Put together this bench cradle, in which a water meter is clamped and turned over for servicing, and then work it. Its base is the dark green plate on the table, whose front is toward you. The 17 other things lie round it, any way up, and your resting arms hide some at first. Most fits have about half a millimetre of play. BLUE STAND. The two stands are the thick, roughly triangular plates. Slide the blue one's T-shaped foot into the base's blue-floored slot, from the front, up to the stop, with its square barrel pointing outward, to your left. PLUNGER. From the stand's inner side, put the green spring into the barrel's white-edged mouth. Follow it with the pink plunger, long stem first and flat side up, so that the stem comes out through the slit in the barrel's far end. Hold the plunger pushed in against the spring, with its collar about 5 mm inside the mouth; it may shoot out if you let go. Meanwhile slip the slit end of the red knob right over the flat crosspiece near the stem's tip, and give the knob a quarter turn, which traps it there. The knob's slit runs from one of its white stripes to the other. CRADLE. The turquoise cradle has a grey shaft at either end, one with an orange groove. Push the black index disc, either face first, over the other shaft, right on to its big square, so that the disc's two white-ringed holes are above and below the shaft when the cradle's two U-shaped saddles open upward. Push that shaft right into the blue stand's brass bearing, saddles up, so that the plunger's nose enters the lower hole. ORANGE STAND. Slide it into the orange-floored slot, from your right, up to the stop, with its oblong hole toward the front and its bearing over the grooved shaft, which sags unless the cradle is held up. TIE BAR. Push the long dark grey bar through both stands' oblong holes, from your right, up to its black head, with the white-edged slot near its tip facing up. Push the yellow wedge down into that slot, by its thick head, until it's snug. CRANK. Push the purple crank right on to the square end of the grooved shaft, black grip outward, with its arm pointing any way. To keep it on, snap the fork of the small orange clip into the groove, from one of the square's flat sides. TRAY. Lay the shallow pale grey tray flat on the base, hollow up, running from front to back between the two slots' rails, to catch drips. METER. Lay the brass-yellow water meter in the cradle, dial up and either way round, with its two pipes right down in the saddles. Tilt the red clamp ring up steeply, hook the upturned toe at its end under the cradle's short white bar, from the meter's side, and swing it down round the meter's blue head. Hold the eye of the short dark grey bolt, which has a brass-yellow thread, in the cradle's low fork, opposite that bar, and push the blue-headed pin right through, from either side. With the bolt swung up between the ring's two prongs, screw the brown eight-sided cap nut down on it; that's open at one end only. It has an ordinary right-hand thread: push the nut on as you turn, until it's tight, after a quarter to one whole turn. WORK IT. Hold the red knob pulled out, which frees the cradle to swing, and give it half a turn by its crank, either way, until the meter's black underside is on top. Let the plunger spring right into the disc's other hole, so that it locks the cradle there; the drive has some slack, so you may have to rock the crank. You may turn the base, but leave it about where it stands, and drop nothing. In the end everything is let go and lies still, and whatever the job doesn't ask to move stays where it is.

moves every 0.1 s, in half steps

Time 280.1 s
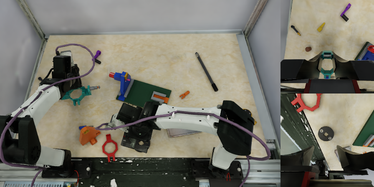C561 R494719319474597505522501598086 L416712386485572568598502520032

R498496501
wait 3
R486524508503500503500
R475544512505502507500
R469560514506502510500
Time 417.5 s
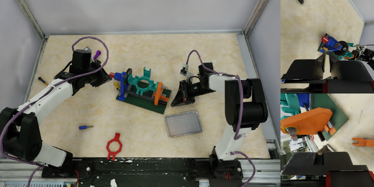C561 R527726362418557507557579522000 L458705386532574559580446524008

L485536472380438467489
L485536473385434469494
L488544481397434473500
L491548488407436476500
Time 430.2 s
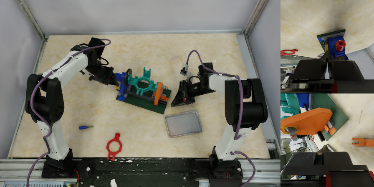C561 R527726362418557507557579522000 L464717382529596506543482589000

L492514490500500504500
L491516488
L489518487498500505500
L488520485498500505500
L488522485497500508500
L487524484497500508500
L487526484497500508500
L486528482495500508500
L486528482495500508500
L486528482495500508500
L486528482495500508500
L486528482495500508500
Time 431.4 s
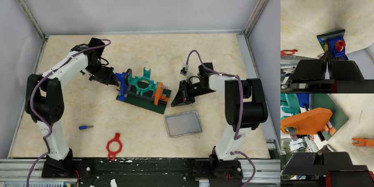C561 R527726362418557507557579522000 L464718382529595507542481589000

L486526482495500508500
L486526482495500508500
L486526482495500508500
L486526482495502508500
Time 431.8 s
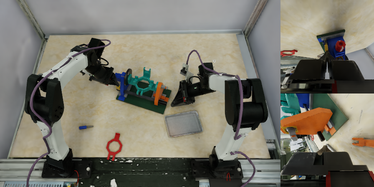C561 R527726362418557507557579522000 L464718382529595507542481589000

L486526482495502508500
L486526482493502509500
L490520485494500507500
L494514490495500504500
L494508490494500502500
L496504489
L488484485494506502500
L480464482494512502500
L469440508512538504500
L459420539530562501500
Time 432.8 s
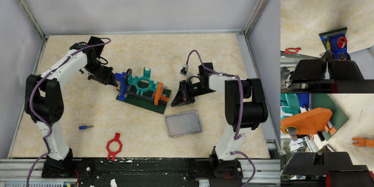C561 R527726362418557507557579522000 L463715380528596503546484587000

L440432579551590504514
L421458599562610510509
L411492607563618519534
L411506614567620523524
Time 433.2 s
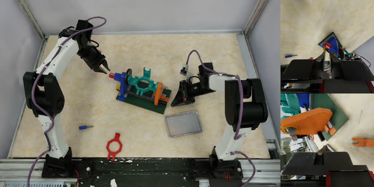C561 R527726362418557507557579522000 L452707398529594519580466549024

L414510621571620528540
L415508629577618532527
L414508643581616537540
L414510654584612540530
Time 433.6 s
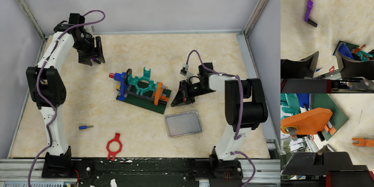C561 R527726362418557507557579522000 L440711414528591531596473493072

L417516652579600542521
L424522647574588542506
L443530614554562528500
L462534585539538517500
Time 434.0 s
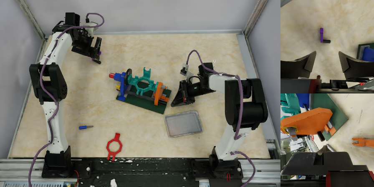C561 R527726362418557507557579522000 L430719429527587542589495454085

L477514558526522507500
L487494544522514502500
L491484533519510499500
L492484529516506498500
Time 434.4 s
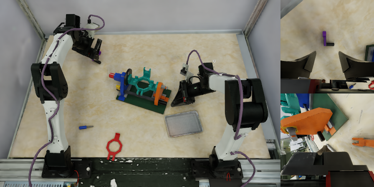C561 R527726362418557507557579522000 L429722433526586544586500449085

L493484526514506497500
L492486523512504498500
L493488520510504498500
L495490515507502497500
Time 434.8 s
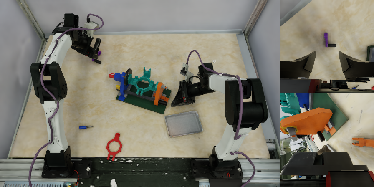C561 R527726362418557507557579522000 L428721435528584547585501448085

L499492509506502498500
L502494506
L503496503
hold
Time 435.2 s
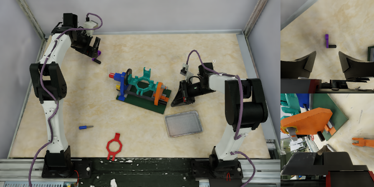C561 R527726362418557507557579522000 L428720436529583548585501447085

hold
hold
L506522510502498499460
L511540522504496499460
L514552525506496498465
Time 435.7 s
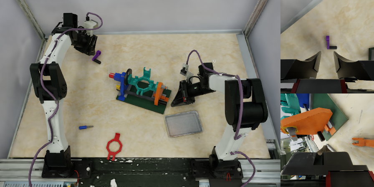C561 R527726362418557507557579522000 L428721438529581551585503447046

L512564519499496498486
L512566508496496500489
L514560503494496500495
L515550501494496500500
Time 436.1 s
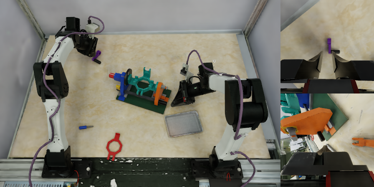C561 R527726362418557507557579522000 L429728441529581551585503447034

L514536499496496500500
L514532499496496500500
L515530501496496500500
L515534501494496500500
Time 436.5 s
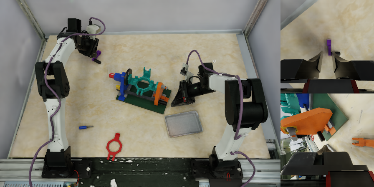C561 R527726362418557507557579522000 L429731442529581551585502447034

L516536502494496500500
L517528504496496501500
L514516503
L511506502
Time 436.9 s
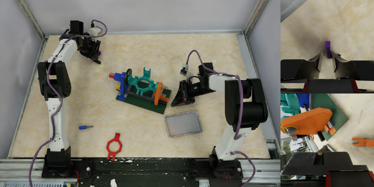C561 R527726362418557507557579522000 L431735442530582549585501447034

L510502503
L507504502
L507504502
L507504502
L506504500
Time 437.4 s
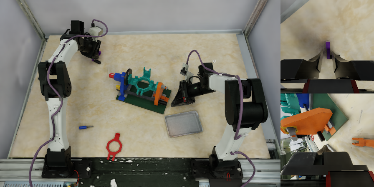C561 R527726362418557507557579522000 L431735442529582550585502448034

L504504499
L500504500
L497504499
L497504499
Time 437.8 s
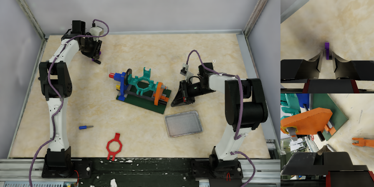C561 R527726362418557507557579522000 L432735442528582550586502449034

L497504499
L497504499
hold
hold
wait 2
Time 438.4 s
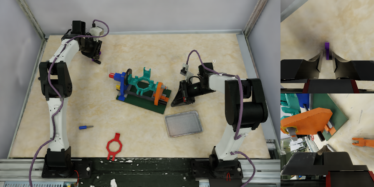C561 R527726362418557507557579522000 L432735442528582550586502449034

L499500498499502498466
L499500498499502498466
L499500498499502498477
L499500498499502498491
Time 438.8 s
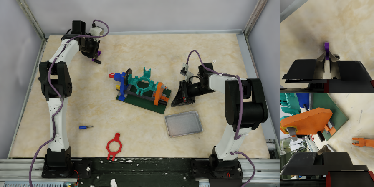C561 R527726362418557507557579522000 L432735442528582550586502449009

L502500499497502499491
L502500499497502499491
hold
L502500495
L502500493
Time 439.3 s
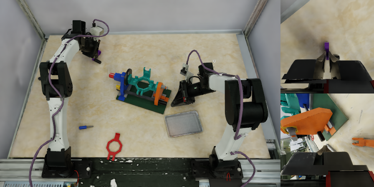C561 R527726362418557507557579522000 L432735443529582550586502448010

L500500494
L500500494
L500500494
hold
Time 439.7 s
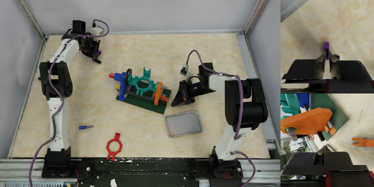C561 R527726362418557507557579522000 L432735442529582549585501448010

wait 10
R502464493492500497500 L506468493502498499491
R504428483485500495500 L514438486503496497491
R495382498488502492500 L536396471510494492491
R486348518498502488500 L557358465520492486491
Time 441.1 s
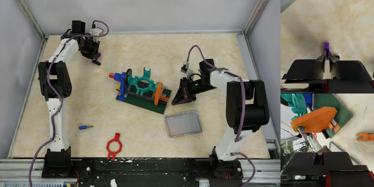C561 R527717362419558505558579518000 L433733437529584545586498449010

R472336528503504486514 L584326457531492480491
R463340525501502485513 L603308460540494476491
R455350517498506484531 L608314458543494473491
R453352518498508484519 L606332453540494470491
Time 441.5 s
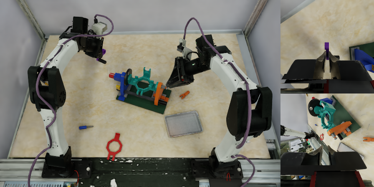C561 R520691369421561510561575524025 L446711424535578553586496449010

R445356519501510485534 L602350443536494467491
R438358522504510488522 L600360438533496464491
R429378527507510491523 L603362432532496460491
R425398529510512492509 L606358429533496457491
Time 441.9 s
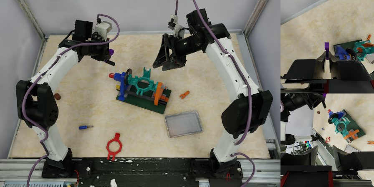C561 R510668373422561516562572530054 L458697411542570558585491449010

R433438522508508493506 L607360422533498453491
R440464517509504495500 L607364416532498449491
R466490511505504496500 L603372413530500445491
R485502512502506495500 L603376411530500444491
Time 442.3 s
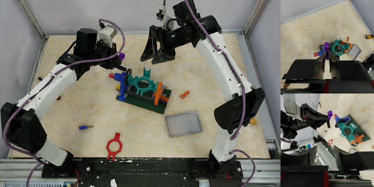C561 R500659374422561518563571533060 L474681391557554561580478445010

R497502514503506497500 L596390416526500445491
R499500513503504497500 L591402420525502448491
R499500513506504498500 L575426443520502458491
R499500513506504498500 L561448464517502468491
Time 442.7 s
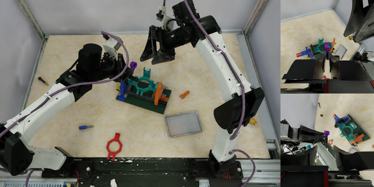C561 R500660375423561519564570532060 L487674374569541559572467439010

R498498511506502498500 L541456495515498477491
R497498510 L526460511514494482491
R497496508 L516454519515492483491
R497496503 L512456521515494483491
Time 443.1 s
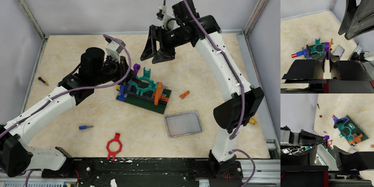C561 R500660376424562520565569532060 L489674372570539559571466438010

R496496501 L514458518516494485491
R496496501 L514458518516496485491
R499496503 L513460516514496486491
L510466513513498489491
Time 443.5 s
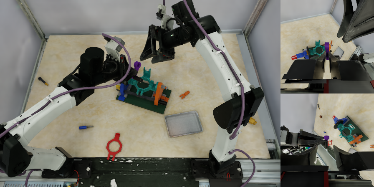C561 R499660376424562520565569532060 L490672373571535561571465438010

L508474510510498492491
L505482507507498495491
L503490503
hold
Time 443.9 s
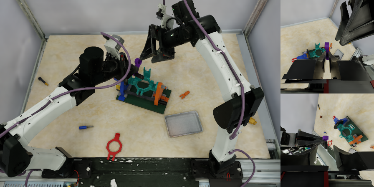C561 R499659376424562521565569533060 L491669375571530563570465438010

hold
hold
hold
R486508508502500499489
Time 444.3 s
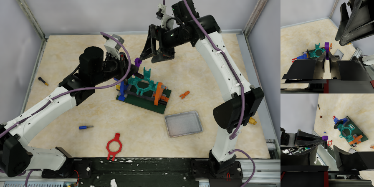C561 R499660376424562521565569533059 L491669375571530564570465438010

R475514512503500497489
R470516516505498496492
R468518512
R474514510
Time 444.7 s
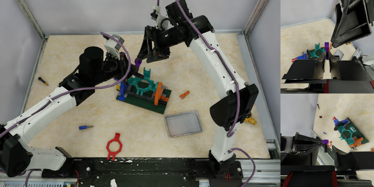C561 R495662378424562520565568535049 L491669375571530564570465438010

R481510507502504499500
R487508505
R488512502
R487520499495502498500
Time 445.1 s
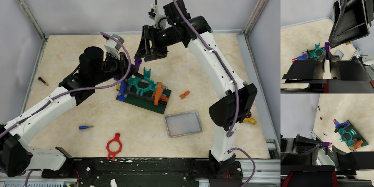C561 R493662379424561522564567537049 L491669375571530564570465438010

R485526495492502497500
R487532494490502497500
R490530495490502497500
R494528496492502497500
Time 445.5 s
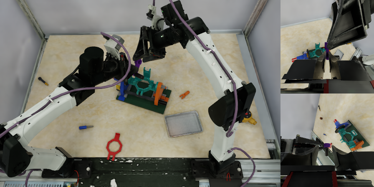C561 R492663379424561521564567537049 L491669375571531563570465438010

R496522495492502497500
R498520494492502497500
R498520494492502497500
R498520494492502497500
R498520494492502497500
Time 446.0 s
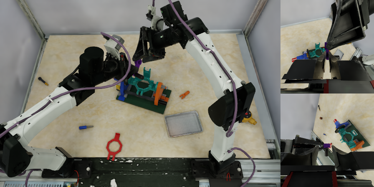C561 R492664379424561521564568536049 L491669375571531563571465438010

R499516496494502496500
R499508498
hold
hold
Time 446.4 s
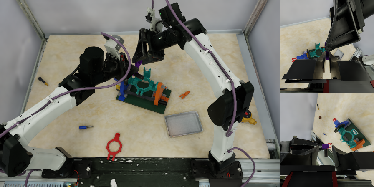C561 R491666379425563520565567535049 L491669375571531563571465438010

hold
hold
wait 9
R502498499500500500460
R502498499501500502460
